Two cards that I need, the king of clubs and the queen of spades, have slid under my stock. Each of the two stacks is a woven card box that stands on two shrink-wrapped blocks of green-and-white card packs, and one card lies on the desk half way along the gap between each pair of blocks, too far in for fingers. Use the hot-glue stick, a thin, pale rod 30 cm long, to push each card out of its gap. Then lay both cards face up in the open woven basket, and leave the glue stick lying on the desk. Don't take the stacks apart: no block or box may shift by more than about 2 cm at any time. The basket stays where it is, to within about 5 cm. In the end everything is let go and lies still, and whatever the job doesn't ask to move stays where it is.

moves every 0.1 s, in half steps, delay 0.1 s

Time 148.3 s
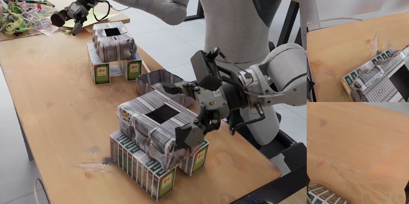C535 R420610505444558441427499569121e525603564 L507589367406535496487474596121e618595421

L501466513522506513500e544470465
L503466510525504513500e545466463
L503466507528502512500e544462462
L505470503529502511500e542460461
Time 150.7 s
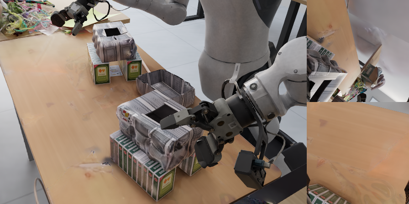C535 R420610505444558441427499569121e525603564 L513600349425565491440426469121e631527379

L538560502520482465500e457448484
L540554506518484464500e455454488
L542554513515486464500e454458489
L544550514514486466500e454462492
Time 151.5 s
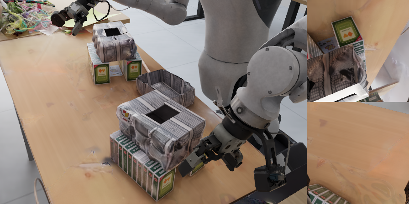C535 R420610505444558441427499569121e525603564 L531620356467595499425474439121e612511375

L538524519508492474500e461480500
L535520523510494475500e464482499
L531516519508494479500e466486500
L527514517505494482500e470488501
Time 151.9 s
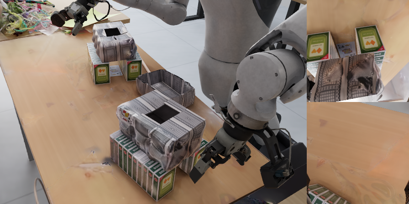C535 R420610505444558441427499569121e525603564 L537623360481598504425488435121e606508375

L524512515504496483500e473490500
L521510512505496486500e477492501
L515506510505498489500e482494502
L513504506503498492500e487496501
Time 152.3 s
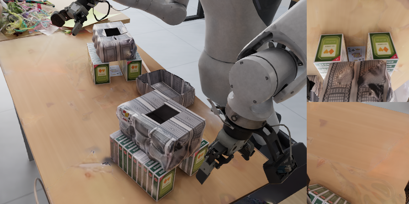C535 R420610505444558441427499569121e525603564 L541625363491599508427498432121e601506375

L508502503e493498500
L504502501e497498500
hold
hold
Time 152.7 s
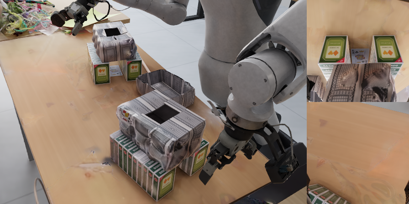C535 R420610506444558441427499569121e525603566 L542626363492599508427500432121e600505375

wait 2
Re498498503
R499500502500500497500e494494515
R499502502499498494500e485488531
R498506506499498492500e478480548
R500506510498498489500e472470564
R501510516502500484500e465460573
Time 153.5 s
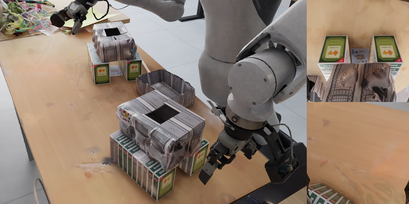C535 R420610506448560439427506568121e521599573 L542626363492599508427500432121e600505375

R499516522504502481500e458448580
R500520527506502477500e454434585
R501526537510504475500e450420585
R500528549514510473500e448408581
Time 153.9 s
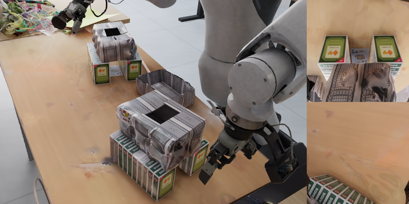C535 R421614511458570442432518571121e511585590 L542626363492599508427500432121e600505375

R500530559516514470500e446398572
R499528568519518469500e446388562
R496526578525522471500e444380551
R495522587530524472500e445374537
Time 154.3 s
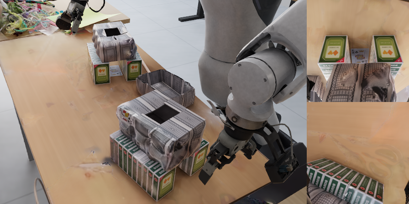C535 R421619522467582454445523580121e502566600 L542626363492599508427500432121e600505375

R493514593531528473500e448372522
R491506596533532477500e453374508
R489498595533532481500e456380496
R489490592533530484500e463388486
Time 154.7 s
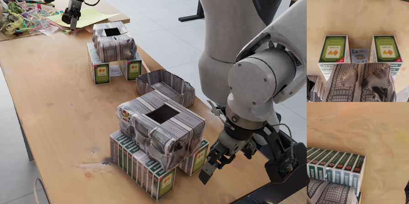C535 R420621540476594478469514594121e493543603 L542626363492599508427500432121e600505375

R490484586534530487500e465398477
R490476576530528492500e472410473
R487470564525524496500e478422472
R490472552521520498500e484438474
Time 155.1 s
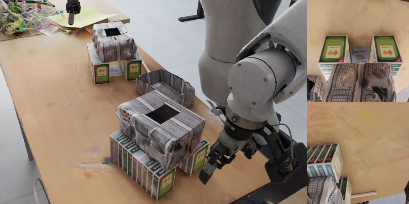C535 R419617554481598501489497599121e488526600 L542626363492599508427500432121e600505375

R492478539517514500500e488456479
R495488524510508500500e493474485
R496494512506504499500e496488492
R500498507
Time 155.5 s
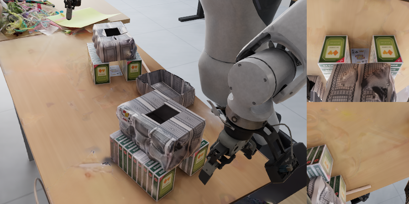C535 R418615559482598509495490599121e486519597 L542626363492599508427500432121e600505375

hold
hold
hold
R510504507498506499460
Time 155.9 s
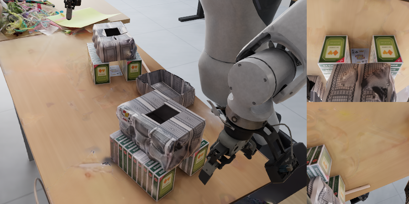C535 R418614560482598510496489599115e487520598 L542626363492599508427500432121e600505375

R519508511495510497460
R544520521491520491460
R559526532488528489460
R573530539484538488461
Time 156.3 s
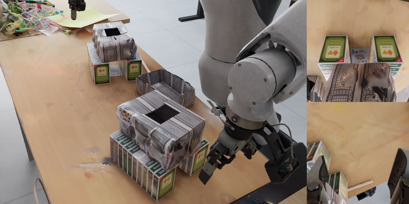C535 R426618564489599507508494599064e491520601 L542626363492599508427500432121e600505375

R577528550484544488476
R578526555486546488491
R577524554488548489500
R580526547490548490500
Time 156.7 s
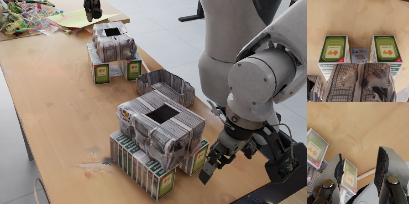C535 R444626574499600496545504589040e499514605 L542626363492599508427500432121e600505375

R580528542491548489500
R585532528488548486500
R585536518488548486500e519480501
R592544499489546485500e509490501
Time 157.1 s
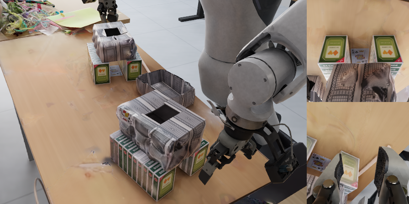C535 R459631578504599486571507570040e504510606 L542626363492599508427500432121e600505375

R600552487491546481500
R595552479488542482500
R583548476489536485500
R565542480492528487500
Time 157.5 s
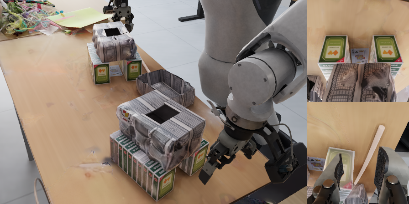C535 R476641575509597477589503545040e504511607 L542626363492599508427500432121e600505375

R553538481494520488500
R532544486497512493500
R520552489500506497500
R510542493
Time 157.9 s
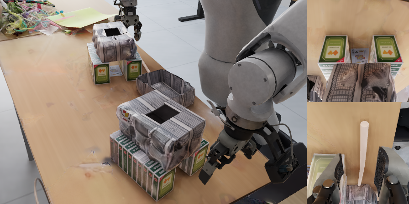C535 R483650571510596473593500536040e502516607 L542626363492599508427500432121e600505375

R509530494
R504516498
R504506501
hold
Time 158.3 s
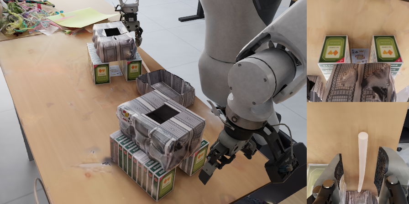C535 R483654570511596473593500536040e500520607 L542626363492599508427500432121e600505375

hold
R503506502
R507510505
R507510505
R505510503
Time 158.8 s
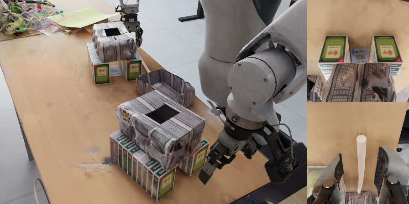C535 R484655571511596473594500535040e500521607 L542626363492599508427500432121e600505375

R504508501
R504506501
R502504501
R502504501
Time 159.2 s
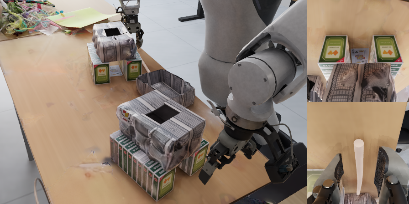C535 R484656571511596473594500535040e500522607 L542626363492599508427500432121e600505375

R502506501
R502506501
R500506500
R501506498
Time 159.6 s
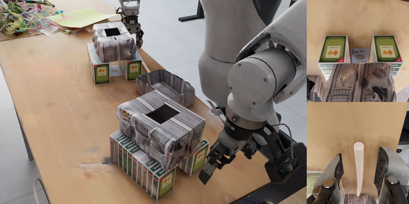C535 R484657571511596473594500535040e499523607 L542625363492599508427500432121e600505375

R503504500
R502504501
R502506501
R502506501
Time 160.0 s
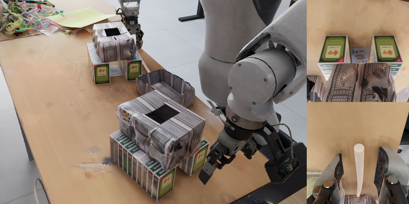C535 R484658571511596473594500535040e499523607 L542625363492599508427500432121e600505375

R500500500
hold
R500498500
hold
R500498500500500500461
R500500500500500500461
R500500500500500500475
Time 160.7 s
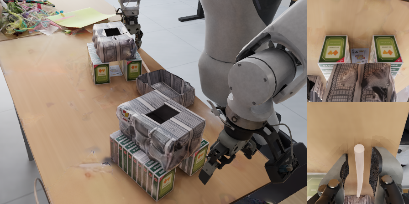C535 R484657571511596473594500535010e499523607 L542625363492599508427500432121e600505375

R501500498500500500491
R501500498500500500491
R500500500500500500491
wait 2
R498490506
R495482511
R485470528
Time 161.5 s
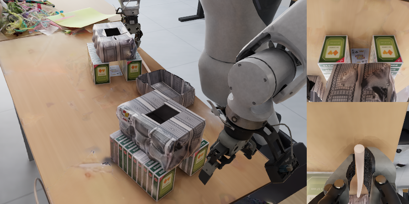C535 R484655573511595473594499535010e500521607 L542625363492599508427500432121e600505375

R477464540502498501491
R459464569507496505491
R447464582508494506491
R439464597511492505491
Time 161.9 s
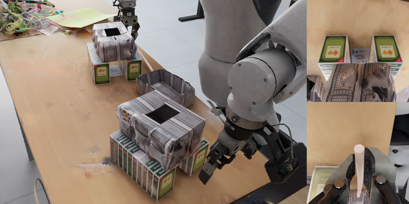C535 R478649583511596475592500538010e502516607 L542625363492599508427500432121e600505375

R437464600511492505491
R434464600511492505491
R435466599511492505491
R435468596511494505491
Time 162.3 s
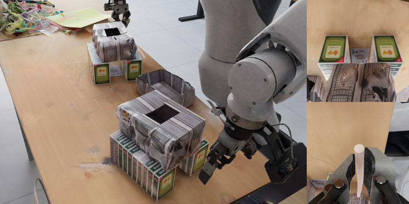C535 R464641605509598483589500545010e502514606 L542625363492599508427500432121e600505375

R437470593509494504491
R443476577507494505491
R449482565507496505491
R454488541503502502491
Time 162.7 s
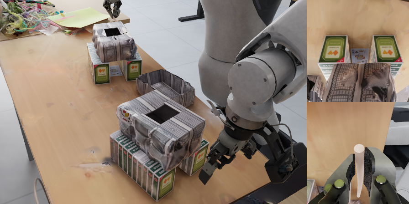C535 R453636620507599488588500548010e500517606 L542625363492599508427500432121e600505375

R454490527503506502491
R447494506503512502491
R440496492503518500491
R444502472502518501491
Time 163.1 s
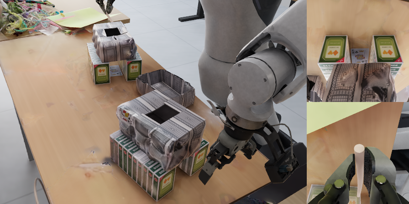C535 R444634622506599491591498540010e498521606 L542625363492599508427500432121e600505375

R454506460499516502491
R472506463499510502491
R481506475499506502491
R493504485e492498494
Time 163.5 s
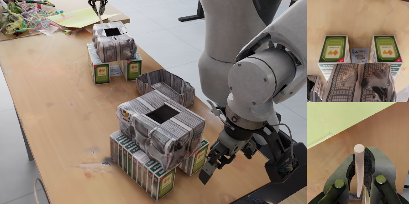C535 R437635616504599491595499532010e496525606 L542625363492599508427500432121e600505375

R497502493e492494494
R504500505
R502500504
hold
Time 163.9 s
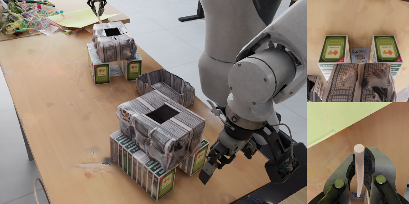C535 R437635615504599490595499532010e496525605 L542625363492599508427500432121e600505375

hold
R508510481506500502491
R515518462513500506491
R520526455508498503491
R517528463
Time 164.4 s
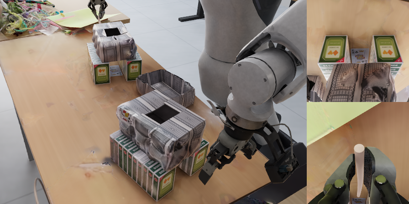C535 R439639609501600497595500532010e496523606 L542625363492599508427500432121e600505375

R517526455
R520522441
R521520436
R522518437
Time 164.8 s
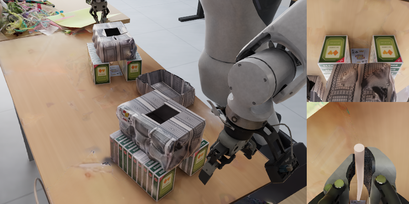C535 R442643600501600497595500532010e496523606 L542625363492599508427500432121e600505375

R523518436e492498494
R522518435e490500493
R524518438
R524518438
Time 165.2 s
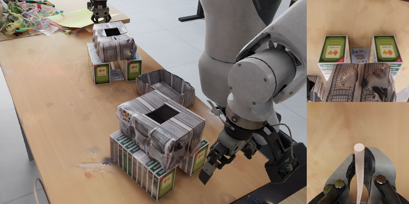C535 R446646588501600497595500532010e495524605 L542625363492599508427500432121e600505375

R523518436
R520518433
R520518433
R518516437
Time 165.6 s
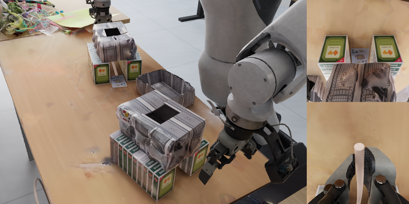C535 R450650576501600497595500532010e495527605 L542625363492599508427500432121e600505375

R513510458
R507510463
R503512465
R504512463
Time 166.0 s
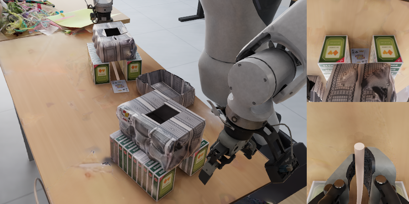C535 R452652569501600497595500532010e494531605 L542625363492599508427500432121e600505375

R503508475
R502508480
R503508482
R504508481
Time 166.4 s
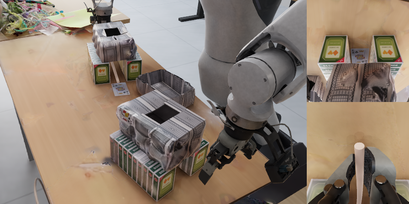C535 R452654565502600497595500532010e493534605 L542625363492599508427500432121e600505375

R503506482
R500504486
R499504487
R500506486
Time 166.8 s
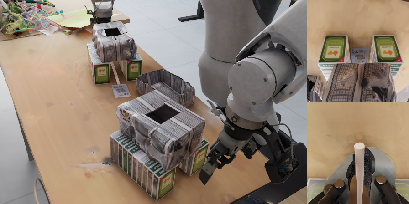C535 R453654563502600496595500532010e493536604 L542625363492599508427500432121e600505375

R501506488
R500504493
hold
hold
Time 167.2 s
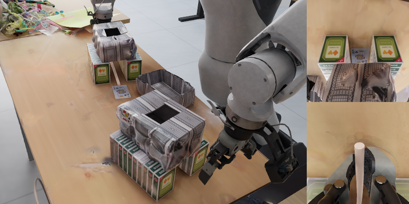C535 R453655562502600496595499532010e493537604 L542625363492599508427500432121e600505375

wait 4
R496494509500500503491
R493488520
R491474547504498505491
R487466567504498508491
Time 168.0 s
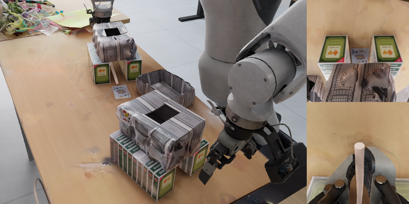C535 R451653565499600496594503533010e494533605 L542625363492599508427500432121e600505375

R478462594506500509491
R474464614506500509491
R469464627507500510491
R469462627506500509491
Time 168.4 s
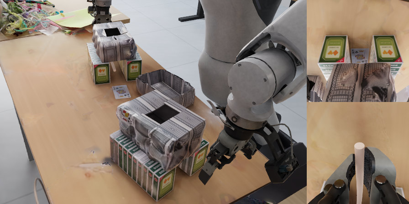C535 R445645584491600498594509534010e496522605 L542625363492599508427500432121e600505375

R467462626506500509491 Le489494502
R467460626506502509491 Le489494502
R470464616507502507491
R471466607507500507491
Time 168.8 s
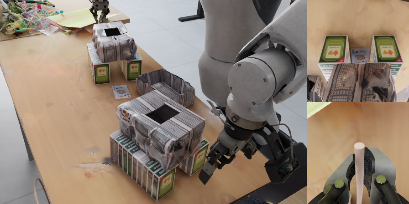C535 R437638607485599500593514535010e498515604 L542626363492599508427500432121e599504375

R471472582504500505491
R473474566
R461476534499500502492e486508495
R450478511
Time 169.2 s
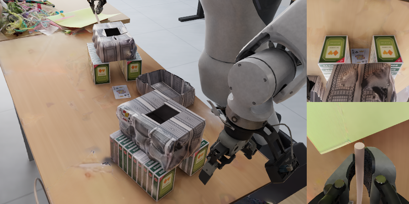C535 R430632620482598501592517535010e497516604 L542626363492599508427500432121e599504375

R431474490496496499491
R411470474492496497491
R404470459491496499491
R408474450490496500491
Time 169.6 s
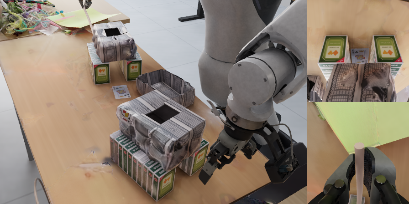C535 R413625616485599498591515540010e493529603 L542626363492599508427500432121e599504375

R427484434490496500491
R438490417490498500491
R449496405489496502492e476560475
R459490402492496501491e472510478
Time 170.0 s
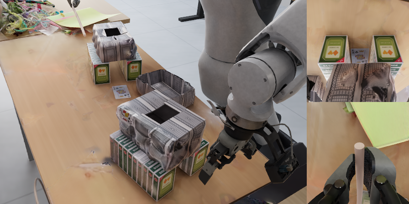C535 R404624604486599494590515541010e490542602 L542626363492599508427500432121e599504375

R472494419494492501491
R478490428500492500491
R486490451504500498491e475460483 Le490494503
R487490425506498495492e461436468 Le490494503
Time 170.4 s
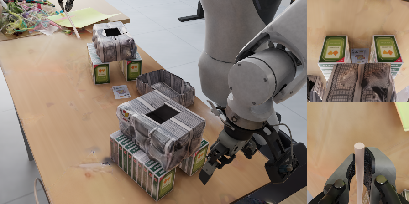C535 R401625593487599492588515545010e485541597 L542625363492599508427499432121e598504375

R485492386508496496491e445424449
R484490349509492494492e435416432
R487484332513488495492e430412416
R496480328515488496492e436416413
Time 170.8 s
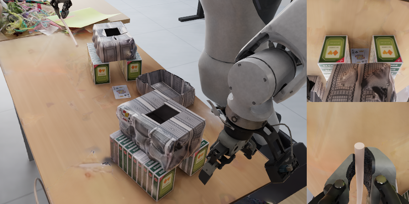C535 R400628573490599491587513547010e479535591 L542625363492599507427499432121e598503376

R508482337517486497492e447430416
R529496354514484498492e463458435
R545510367508484496492
R554516374505488496492
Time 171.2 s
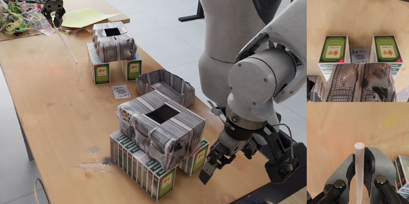C535 R404626543492600499583507555010e470525577 L542626363492599508427500432121e598503376

R559516375506488499492
R565518377507486497492
R565518377505488496492
R562518377507488497492e477482408 L499510502500500497460
